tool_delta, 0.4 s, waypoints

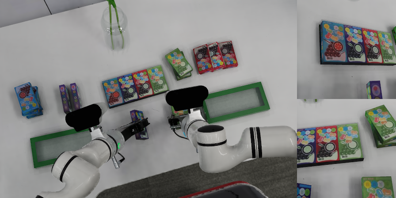R 95 1024 234, -9 92 38, 98 1 21, 45. L -37 1006 206, 34 82 46, 86 -47 20, 15. Camera 1077, 0 96 27, 100 0 0

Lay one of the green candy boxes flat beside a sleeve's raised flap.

R486498503500498499494 L492504503496500498493
